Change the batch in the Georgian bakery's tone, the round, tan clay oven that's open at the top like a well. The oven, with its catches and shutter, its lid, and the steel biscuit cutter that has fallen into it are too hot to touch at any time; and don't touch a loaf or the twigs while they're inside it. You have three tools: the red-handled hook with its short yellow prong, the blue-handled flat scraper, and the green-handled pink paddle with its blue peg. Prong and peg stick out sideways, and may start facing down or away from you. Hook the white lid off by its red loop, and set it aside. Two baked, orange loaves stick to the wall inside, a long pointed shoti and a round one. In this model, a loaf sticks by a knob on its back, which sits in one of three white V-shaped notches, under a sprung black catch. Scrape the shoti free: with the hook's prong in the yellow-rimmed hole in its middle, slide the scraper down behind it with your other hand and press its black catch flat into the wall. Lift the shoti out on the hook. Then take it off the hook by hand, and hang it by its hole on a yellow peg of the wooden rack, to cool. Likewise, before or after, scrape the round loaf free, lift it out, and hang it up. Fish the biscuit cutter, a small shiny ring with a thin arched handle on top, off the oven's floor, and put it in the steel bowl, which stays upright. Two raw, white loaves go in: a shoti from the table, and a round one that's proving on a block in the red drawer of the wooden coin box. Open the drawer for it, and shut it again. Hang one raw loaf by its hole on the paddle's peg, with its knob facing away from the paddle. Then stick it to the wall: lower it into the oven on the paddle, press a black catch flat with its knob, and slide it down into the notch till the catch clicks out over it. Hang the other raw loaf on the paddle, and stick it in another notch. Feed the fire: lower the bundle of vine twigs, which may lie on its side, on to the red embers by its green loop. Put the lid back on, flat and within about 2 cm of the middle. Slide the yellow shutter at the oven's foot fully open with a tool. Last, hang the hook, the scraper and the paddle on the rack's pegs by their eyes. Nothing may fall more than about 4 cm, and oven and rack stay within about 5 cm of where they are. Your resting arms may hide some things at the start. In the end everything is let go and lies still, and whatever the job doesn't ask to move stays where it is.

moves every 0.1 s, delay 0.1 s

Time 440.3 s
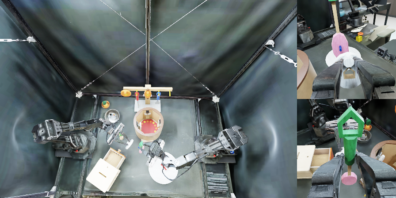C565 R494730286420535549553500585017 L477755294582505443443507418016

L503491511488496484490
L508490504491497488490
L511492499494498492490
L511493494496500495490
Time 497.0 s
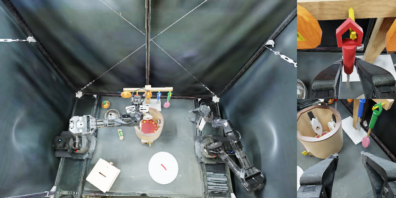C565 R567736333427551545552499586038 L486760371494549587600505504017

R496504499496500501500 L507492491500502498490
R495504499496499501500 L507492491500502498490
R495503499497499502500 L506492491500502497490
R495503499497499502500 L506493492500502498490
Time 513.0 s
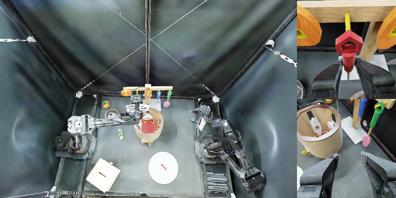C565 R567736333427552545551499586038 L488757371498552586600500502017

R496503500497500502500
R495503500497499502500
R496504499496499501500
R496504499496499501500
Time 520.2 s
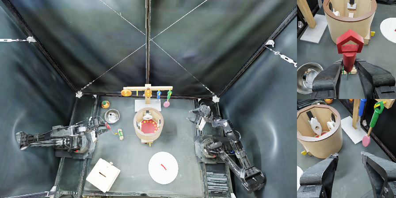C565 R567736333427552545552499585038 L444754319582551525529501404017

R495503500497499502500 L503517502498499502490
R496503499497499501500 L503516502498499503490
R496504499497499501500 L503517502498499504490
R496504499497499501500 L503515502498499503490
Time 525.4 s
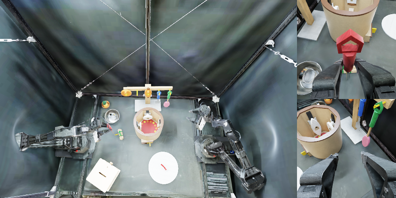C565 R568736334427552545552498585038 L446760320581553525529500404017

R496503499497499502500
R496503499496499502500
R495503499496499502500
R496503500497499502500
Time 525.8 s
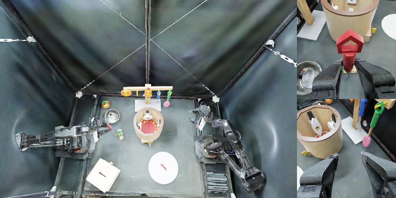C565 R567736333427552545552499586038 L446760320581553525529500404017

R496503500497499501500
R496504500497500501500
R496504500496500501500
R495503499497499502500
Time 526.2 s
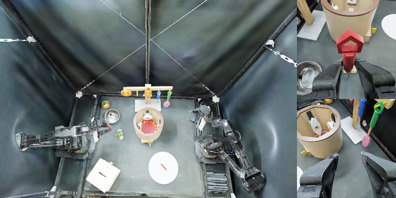C565 R568736334427552545552498585038 L446760320581553525529500404017

R495503499497499502500
R496503499497499502500
R496504499496499502500
R496504499496499501500
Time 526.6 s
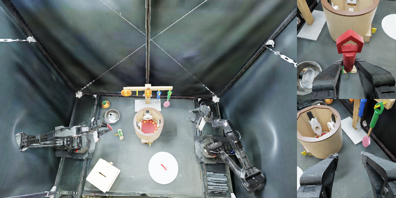C565 R567736333427551545552499586038 L446760320581553525529500404017

R496504499497499501500
R496504500497499501500
R496503500497500501500
R496503500497499502500
R495503499497499502500
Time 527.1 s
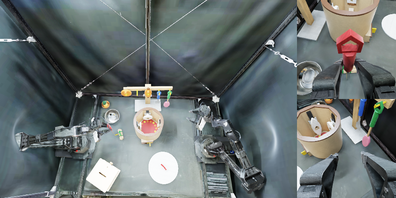C565 R567736333427552545552499585038 L446760320581553525529500404017

R495503499496499502500
R496504499496500501500
R496504499496500501500
R495503499497499502500
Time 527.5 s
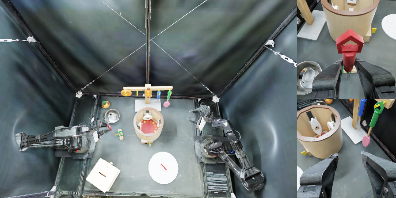C565 R568737333428552545552499585038 L446760320581553525529500404017

R495503499497499502500
R495503500497499502500
R496503499497499501500
R496503499497499501500
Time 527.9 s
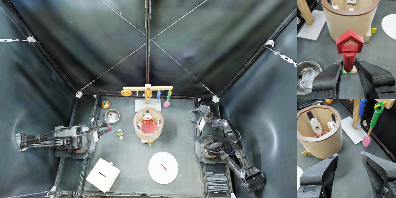C565 R567736333427552545552499585038 L446760320581553525529500404017

R496503499497499501500 L502501499501500499490
R495503499497499502500 L505500498503501499490
R495503499497499502500 L512496499504502498490
R495503499497499502500 L517492501503502498490
R496504499497499501500 L518492504502501498490
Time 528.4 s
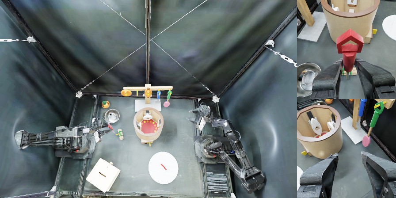C565 R567736333427552545552499585038 L448760320581552526529502404017

R496504499497499501500 L518490504501501497490
R496503499497499501500 L512488504
R496503499497499502500 L506484503501500499490
R495503499497499502500 L503478502501500498490
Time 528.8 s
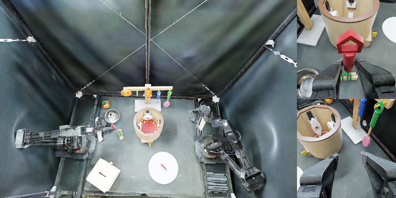C565 R567736333427552545552499585038 L452759321582552525528502404017

R496503500497499502500 L502475501
R496504499497499501500 L501472500
R496504500496500501500 L500470501501499497490
R496504499496500501500 L500468501501499497490
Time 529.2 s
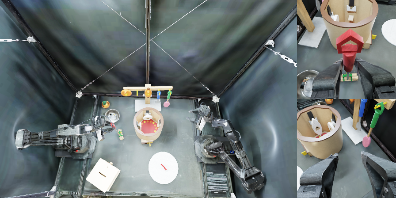C565 R567736333427552545552499585038 L452753321581552526529503404017

R496503500497499502500 L501467500501500497490
R495503499497499502500 L501475498
R496503499497499502500 L501483498501501497490
R496503499497499501500 L501491498
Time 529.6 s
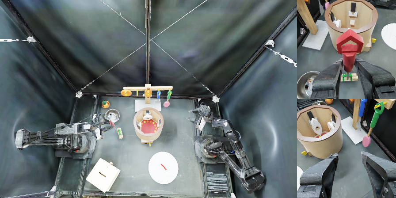C565 R567736333427551545552499586038 L452747322581552527530502405017

R496504499497499501500 L502495498500501498490
R496503500497500501500 L502495498
R496503499496499502500 L501495498
R496503499497499502500 L501495499
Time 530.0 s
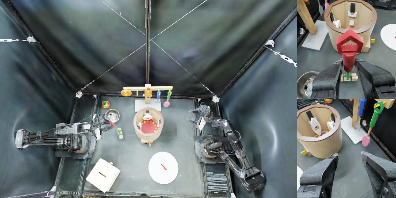C565 R567736333427552545552499585038 L452747321582552526530501405017

R495503499497499502500 L501496499
R496504500497500501500 L501496499
R496503500497499501500 L501495499
R496503499497499501500 L501495499
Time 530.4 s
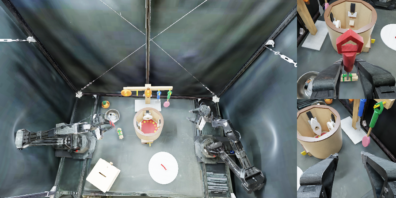C565 R568736334427552545552499585038 L452747322582551526530502405017

R495503499496499502500 L501496499
R495503499497499502500 L501496499
R495503499497499502500 L501496499
R496503499497499502500 L501496499
R496503500497499502500 L501496499
R496504500497500501500 L501496499
R496504500496500501500 L501496499
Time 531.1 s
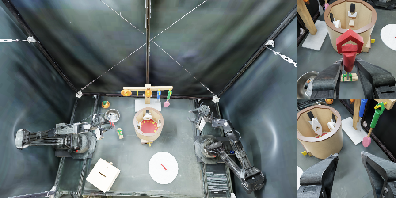C565 R567736334427551545552498586038 L452747321582551526530501405017

R496504499497499501500 L501496499
R495503499496499502500 L501496499
R496503499497499502500 L500496499
R495503499497499502500 L500497499
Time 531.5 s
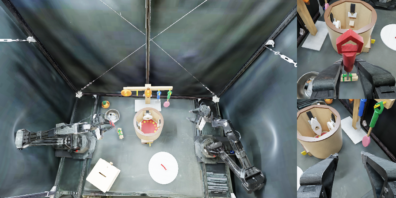C565 R567736333427551545552499586038 L452747322582551526530502405017

R496504499497499501500 L500497499
R496504500496499501500 L501496499
R496504500497499501500 L504484501
R496503500497499501500 L508471503501499499490
R496503500497500502500 L513455505501498499490
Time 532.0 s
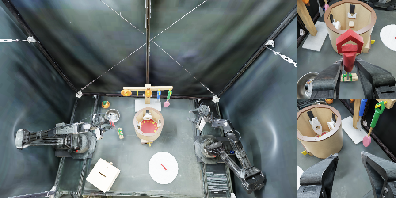C565 R567736333427552545551499586038 L453744322582551527530502405017

R496503500497500502500 L517445506500497498490
R496503500497500501500 L521437504500496498490
R496504499497499501500 L523434503500496498490
R496503499497499501500 L523432502501496498490
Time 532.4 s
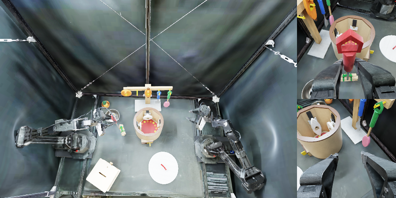C565 R568736334427552545552499585038 L460725323581551530534501406017

R495503499497499502500 L521431503501496498490
R495503499497499502500 L520436504501496498490
R495503499497499502500 L520442505501496498490
R496504499496499502500 L526453506500494498490
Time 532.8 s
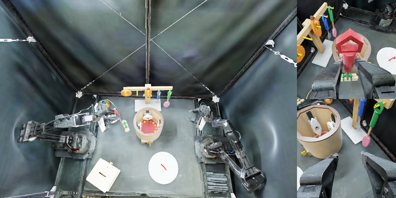C565 R567736334427552545552499585038 L468704325579550534539501408017

R496504499496499502500 L531461506500493498490
R496504499496499501500 L521476503500495499490
R496504500497500501500 L507485501
R496504500497499501500 L498489500
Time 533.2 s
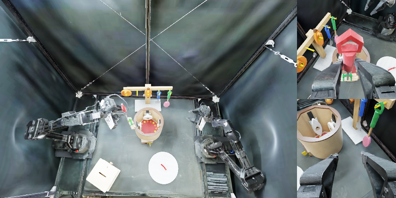C565 R568736334427552545552499585038 L477697326577551539544501410017

R496503499497499501500 L496491500
R495503499496499502500 L496492500
R495503499497499502500 L496491500
R495503499497499502500 L496491499
R496503499497499501500 L496492500
R496504499497499501500 L495491500
R496503499497499501500 L495491499
R495503499497499502500 L495491499
R496503499497499502500 L495491500
R495504499497499501500 L495491500501500497490
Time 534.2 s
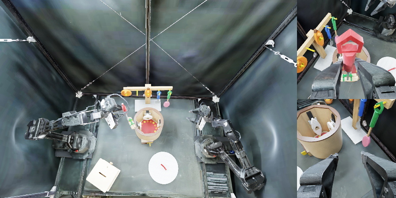C565 R567736333427551545552499586038 L477697326577551539545501411017

R496504499496499501500 L496492499
R496504499496499501500 L495491499
R496503500496499502500 L495493499
R495503500497499502500 L504496500501499499490
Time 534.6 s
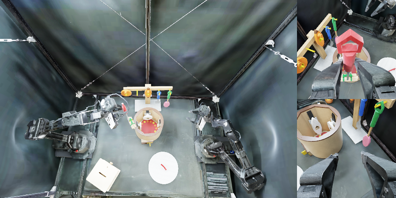C565 R567736333427552544551499586038 L478697326577551539545501411017

R496503500497500502500 L512498501501497500490
R496503500497500501500 L524495502500495499490
R496504500497500501500 L530489504500493498490
R495503499497499502500 L534489505501492497490
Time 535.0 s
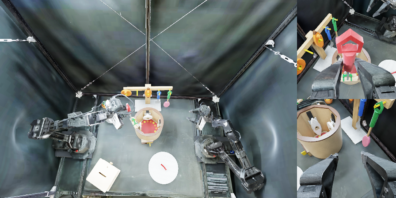C565 R568736334427552545552498585038 L486698327574552543550502413017

R495503499497499502500 L536492505501492497490
R495503499496499502500 L536493506501492497490
R496504499496499501500 L535496506501492497490
R496503499497499501500 L533499505501493498490
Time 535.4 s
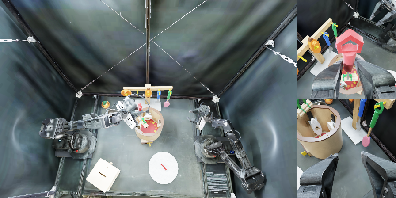C565 R567736333427552545552499586038 L501700329569552550558502419017

R496503499497499501500 L520496503501495497490
R495503500497499502500 L505501503501497497490
R495503499497499502500 L496507503501498497490
R495503500497499502500 L493519502501499497490
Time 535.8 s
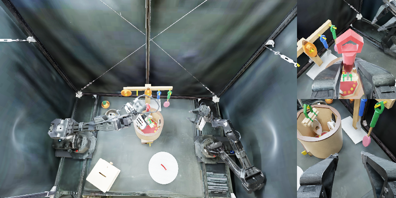C565 R567736333427552545552499586038 L508706329567552553562502421017

R496503500497499501500 L491524501501499497490
R496504500496499501500 L491515501501500497490
R496503500497500501500 L491517501501500497490
R496503500497500502500 L491520502501500497490
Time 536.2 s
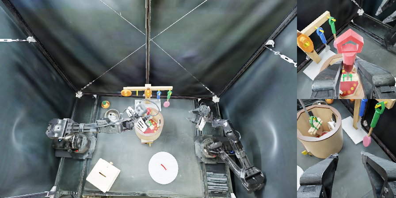C565 R567737333427552545552499586038 L508718329566552554562501422017

R496503500497499502500 L492514502501500497490
R496503499497499502500 L491515505502499497490
R496504500496500501500 L490519509502498497490
R496504500496500501500 L490514509502498497490
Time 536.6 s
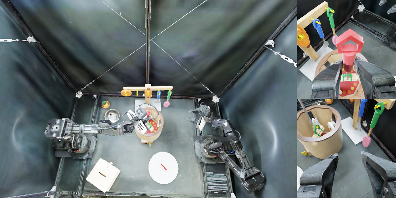C565 R567736333427552545552499585038 L508729330566552554563501422017

R496503499497499501500 L492515507
R495503499497499502500 L494514506501499498490
R495503499497499502500 L495514504
R495503499497499502500 L495509504
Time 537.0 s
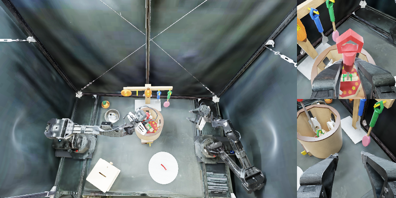C565 R568736334427552545552499585038 L507738330566552554563501422017

R496503499497499502500 L495507504
R496503499497499501500 L496506505
R496503499497499501500 L496504505
R496503499497499501500 L495502505
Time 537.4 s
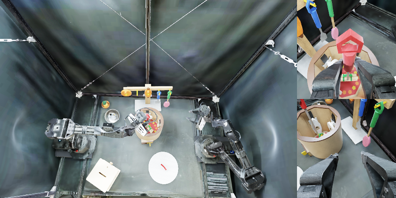C565 R567736333427552545552499585038 L508743330566552554563501422017

R495503499497499502500 L495500505
R495503500497499502500 L495500504502499499490
R495503499497499502500 L495500504
R496503499497499501500 L496497504
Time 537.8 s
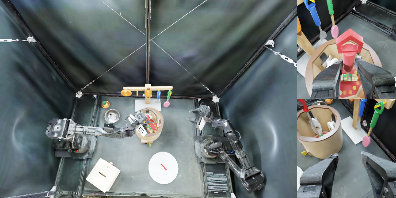C565 R567736333427551545552499586038 L508747331566552555563502423017

R496504499496499501500 L496494503
R496503499497499501500 L496492503
R495503500497499502500 L497490503
R495503500497499502500 L498488503
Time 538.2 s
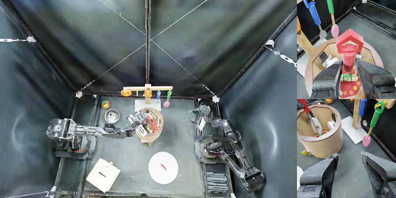C565 R567736333427552545552499586038 L508747331566552555563502423017

R496503500497500502500 L498488503
R496504500497500501500 L498486503
R496504500497499501500 L498485503501500497490
R496504499496499502500 L498485503501499497490
